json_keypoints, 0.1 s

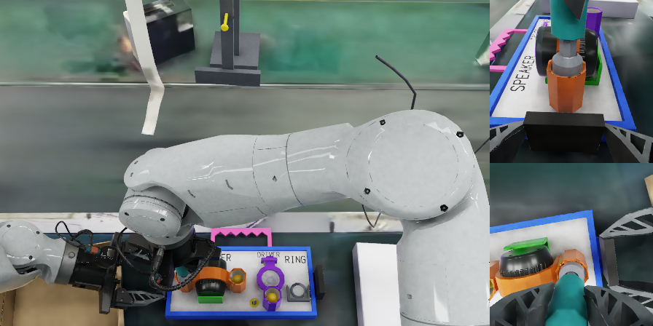R 303 111 118, -1 -1 -100, 19 98 -1, 26. L 304 165 40, 0 -87 -50, -100 0 0, 56. Camera 0 11 855, 58 -1 -81, 0 -100 1
{"right": {"points": [303.8, 112.5, 237.6, 298.8, 88.7, 117.9, 307.5, 133.7, 117.4]}, "left": {"points": [304.2, 269.2, 100.5, 266.4, 165.2, 40.5, 342.3, 165.4, 40.3]}}

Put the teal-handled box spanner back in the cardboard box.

{"right": {"points": [304.4, 112.0, 236.6, 294.0, 91.5, 116.9, 313.9, 128.9, 116.2]}, "left": {"points": [304.2, 269.2, 100.5, 287.1, 165.3, 40.5, 321.6, 165.4, 40.4]}}
